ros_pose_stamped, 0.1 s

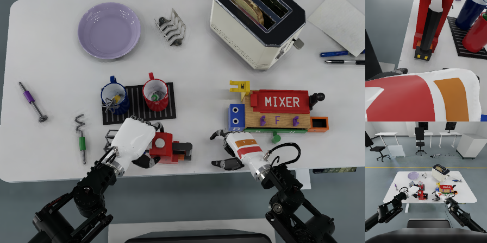R 358 -55 61, 9 83 -55, 98 4 22, 58, tips -52 95 198, -57 169 213, -55 106 159, -75 108 152, -96 111 146. L 362 88 136, -1 -71 -70, 97 -19 17, 61, tips 33 97 189, 36 188 197, 42 129 142, 58 138 132, 77 146 123. Camera 166 35 1075, 26 -1 -97, -3 -100 0
right_pose: {position: {x: 0.3579, y: -0.0549, z: 0.0608}, orientation: {x: -0.574, y: -0.669, z: -0.391, w: 0.266}}
right_gripper: {position: 0.0577}
right_thumb: {thumb_x: -0.0520, thumb_y: 0.0947, thumb_z: 0.1983}
right_index: {index_x: -0.0570, index_y: 0.1692, index_z: 0.2127}
right_middle: {middle_x: -0.0546, middle_y: 0.1064, middle_z: 0.1587}
right_ring: {ring_x: -0.0751, ring_y: 0.1078, ring_z: 0.1518}
right_little: {little_x: -0.0955, little_y: 0.1113, little_z: 0.1459}
left_pose: {position: {x: 0.3619, y: 0.0885, z: 0.1358}, orientation: {x: 0.732, y: 0.562, z: -0.241, w: 0.302}}
left_gripper: {position: 0.0610}
left_thumb: {thumb_x: 0.0333, thumb_y: 0.0970, thumb_z: 0.1886}
left_index: {index_x: 0.0365, index_y: 0.1878, index_z: 0.1971}
left_middle: {middle_x: 0.0423, middle_y: 0.1289, middle_z: 0.1420}
left_ring: {ring_x: 0.0575, ring_y: 0.1379, ring_z: 0.1319}
left_little: {little_x: 0.0770, little_y: 0.1457, little_z: 0.1230}

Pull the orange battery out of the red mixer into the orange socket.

right_pose: {position: {x: 0.3588, y: -0.0390, z: 0.0502}, orientation: {x: -0.572, y: -0.684, z: -0.370, w: 0.262}}
right_gripper: {position: 0.0556}
left_pose: {position: {x: 0.3621, y: 0.0886, z: 0.1358}, orientation: {x: 0.732, y: 0.562, z: -0.240, w: 0.302}}
left_gripper: {position: 0.0436}
left_index: {index_x: 0.0366, index_y: 0.1874, index_z: 0.1971}
